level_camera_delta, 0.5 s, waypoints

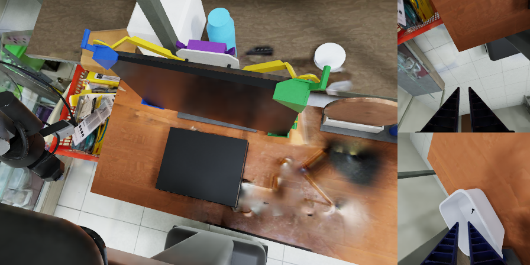R 494 807 171, 52 76 38, -61 65 -46, 17. L -508 638 71, -14 97 -22, 84 0 -54, 17. Camera 854, -19 95 25, 98 20 0

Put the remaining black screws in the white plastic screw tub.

R450450472495495503501 L500500500500500500501
